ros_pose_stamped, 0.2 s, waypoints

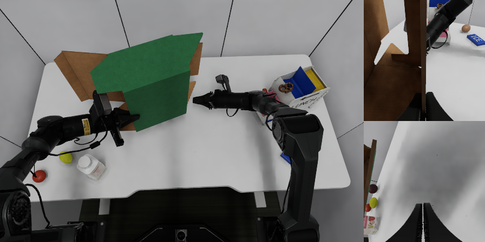R 462 -65 80, 24 90 -38, 38 -44 -81, 0. L 324 132 229, 36 -86 -37, -92 -39 1, 2. Camera 1 -1 880, 42 -1 -91, -1 -100 0
right_pose: {position: {x: 0.4616, y: -0.0649, z: 0.0802}, orientation: {x: -0.824, y: -0.099, z: -0.207, w: 0.519}}
right_gripper: {position: 0.0000}
left_pose: {position: {x: 0.3237, y: 0.1319, z: 0.2290}, orientation: {x: 0.692, y: -0.456, z: 0.466, w: 0.312}}
left_gripper: {position: 0.0025}

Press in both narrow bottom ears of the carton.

right_pose: {position: {x: 0.4896, y: -0.0426, z: 0.0767}, orientation: {x: -0.826, y: -0.098, z: -0.211, w: 0.513}}
left_pose: {position: {x: 0.3234, y: 0.1318, z: 0.2292}, orientation: {x: 0.691, y: -0.456, z: 0.466, w: 0.313}}
left_gripper: {position: 0.0000}
